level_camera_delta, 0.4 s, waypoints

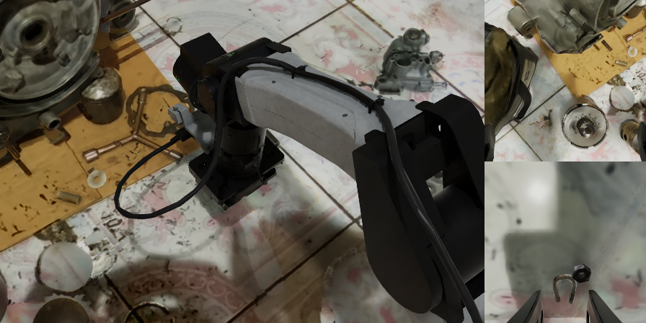R 39 696 368, 1 100 -1, 77 0 63, 31. L -332 415 271, 2 90 44, 100 -3 2, 98. Camera 714, 6 85 52, 100 -7 0

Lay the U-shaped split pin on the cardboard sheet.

R501509499500500500499 L500500500500500500501
